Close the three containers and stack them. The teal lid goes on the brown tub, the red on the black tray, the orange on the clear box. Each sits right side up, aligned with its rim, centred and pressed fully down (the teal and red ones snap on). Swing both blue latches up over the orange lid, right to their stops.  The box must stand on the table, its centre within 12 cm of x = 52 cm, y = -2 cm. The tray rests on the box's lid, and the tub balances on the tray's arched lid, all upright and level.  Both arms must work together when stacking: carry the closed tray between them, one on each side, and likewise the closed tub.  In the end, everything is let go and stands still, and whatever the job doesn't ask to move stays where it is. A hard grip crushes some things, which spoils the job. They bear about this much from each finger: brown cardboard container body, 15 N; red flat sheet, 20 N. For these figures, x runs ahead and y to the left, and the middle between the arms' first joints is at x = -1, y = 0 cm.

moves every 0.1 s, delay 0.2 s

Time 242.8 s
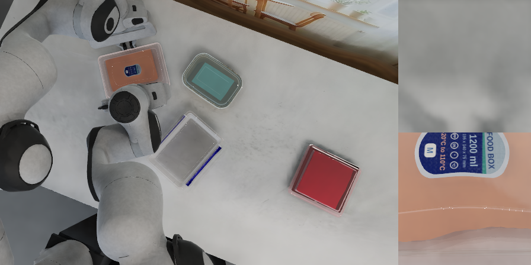C585 R452739302492595529597500524017e479623200 L443740340507595471597500523014e407636253

R499501507 L503501491497498500500
R499501506 L503501491497498500500
R500501506 L503501490497499500500
R500501505 L504502489496499500500
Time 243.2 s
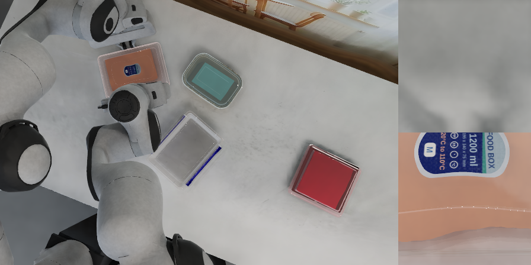C585 R451739303492595529597500524017e479623200 L443740341507596472597500523014e407636253

R500501504 L504502489496499500500
R500501503 L504503488496499500500
R500501503 L504503488496499500500
R500501503 L504503488496499500500
R500501503 L504503488496499500500
R500501503 L504503488496499500500
R500501503 L504503488496499500500
R500501503 L504503488496499500500
R500501503 L504503488496499500500
R500501503 L504503488496499500500
R501500502 L504502491496499500500
R501500500 L503502494496499500500
R501500499 L502502497496499500500
R502500498 L502502499496499500500
R502502498 L502503499496499500500
R502503498 L502505499496499500500
R502503498 L502505499496499500500
R502503498 L502505499496499500500
R501503500 L502505497496499500500
R501503502 L503505495496499500500
R500503504 L503505493496499500500
R500503506 L504505491496499500500
R500503506 L504505491496499500500
R500503506 L504505491496499500500
R500503506 L504505491496499500500
R500503506 L504505491496499500500
R500503506 L504505491496499500500
R500503506 L504505491496499500500
R500503506 L504505491496499500500
R500503506 L504505491496499500500
R500503506 L504505491496499500500
R500503506 L504505491496499500500
R500503506 L504505491496499500500
R500503506 L504505491496499500500
R500503506 L504505491496499500500
R500503506 L504505491496499500500
R500503506 L504505491496499500500
R499501507503500500500 L504502490495499500500
R499498508504500500500 L504500489494499500500
R499492509505500500500 L504494488493499499500
R499487510506500501500 L505489487492500499500
R499473510506500501500 L505475487492500499500
R499459510506501501500 L505463487492499499500
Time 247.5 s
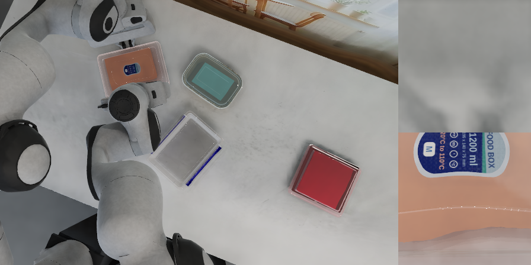C585 R451739303492595530597500524017e479623200 L442739341507596472597500524014e406635253

R501444508506500501500 L507453485492499499500
R502433505505500500500 L508448482492498498500
R508428497504499500500 L511449474492497498500
R512427490503497500500 L514452467492496498500
